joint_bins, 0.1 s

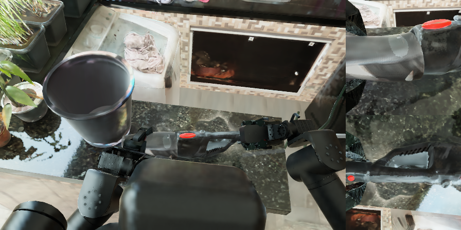R joints -19 -41 24 -114 33 16 72, 495 -175 76, 38 38 -85, 86 20 47, 38. L joints 10 25 -24 -135 -80 27 -66, 426 147 71, 68 -15 -71, -71 7 -70, 72. Camera -2 1 867, 57 8 -82, 15 -99 0

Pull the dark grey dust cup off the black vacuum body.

128 128 128 128 128 128 128 0 129 130 130 127 131 128 128 85
